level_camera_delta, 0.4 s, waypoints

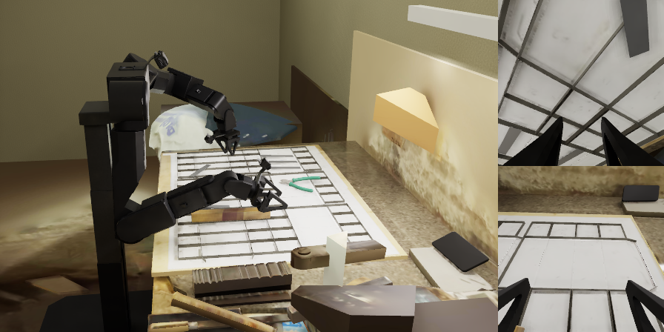R 97 673 1546, 92 37 10, 12 -2 -99, 100. L -82 715 2130, 11 99 10, -67 0 74, 40. Camera 781, 0 34 94, 100 0 0

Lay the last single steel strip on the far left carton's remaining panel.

R500500500500500500499 L369518413501455497499
